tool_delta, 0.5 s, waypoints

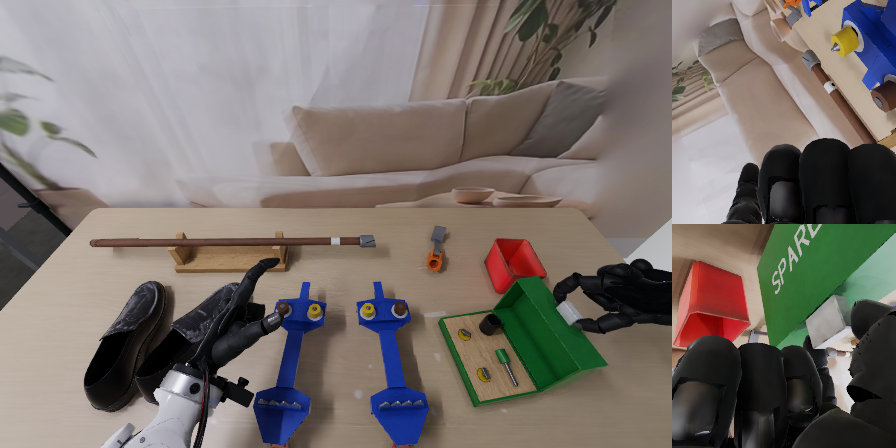R 402 453 230, -70 71 -12, 13 -4 -99, 29, tips -12 -129 202, 6 -168 204, -4 -124 120, -5 -129 104, 21 -117 96. L -82 419 227, 94 -20 27, -23 19 95, 94, tips -69 97 197, -43 217 202, -4 128 108, 4 136 94, 15 128 80. Camera 622, -1 72 70, 100 1 0

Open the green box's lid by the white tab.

R515497488501491499496t500500500i500499500
